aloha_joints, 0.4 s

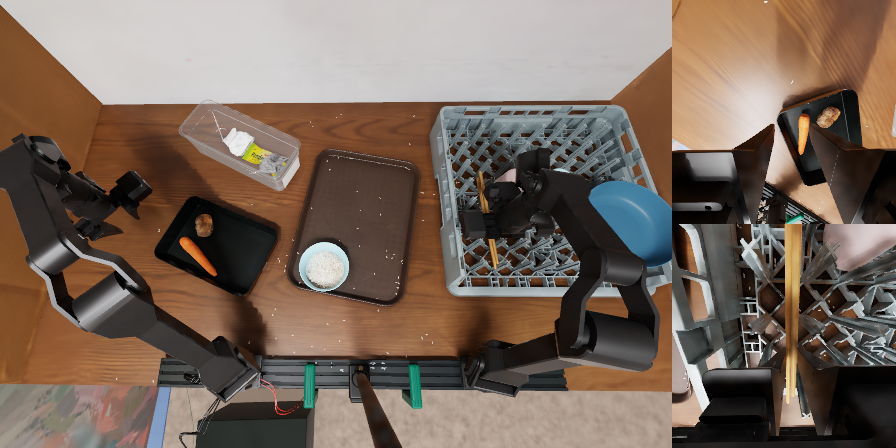R joints -12 100 68 -57 0 -14, 302 -315 81, 1 -1 -100, 3 -100 1, 10. L joints 40 119 111 -82 0 -6, 304 509 158, 0 0 -100, 73 -69 0, 39. Camera 63 38 798, 35 2 -94, 0 -100 -2
[0.707, 2.083, 1.945, -1.432, 0.005, -0.103, 0.45, -0.203, 1.749, 1.182, -0.990, 0.006, -0.238, 0.12]

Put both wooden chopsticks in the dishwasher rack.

[0.707, 2.083, 1.945, -1.432, 0.005, -0.103, 0.47, -0.201, 1.790, 1.130, -0.897, 0.009, -0.236, 0.09]
